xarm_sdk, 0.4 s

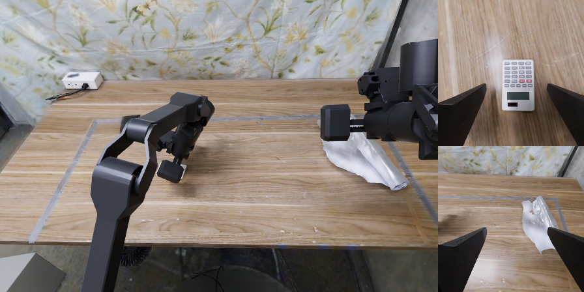R 350 -242 284, 76 2 -65, 3 -100 1, 86. L 442 178 36, 6 43 -90, 98 -17 -1, 86. Camera -39 17 635, 68 3 -73, 1 -100 -3
right.set_servo_cartesian([350.5, -242.3, 284.0, 179.4, -49.2, 2.0])
right.set_gripper_position(850)
left.set_servo_cartesian([442.0, 178.2, 36.4, -179.1, -25.6, 79.6])
left.set_gripper_position(848)

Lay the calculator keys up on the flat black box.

right.set_servo_cartesian([350.5, -242.0, 284.1, 179.4, -49.3, 2.1])
left.set_servo_cartesian([445.9, 183.7, 15.3, -179.4, -26.3, 79.7])
left.set_gripper_position(850)
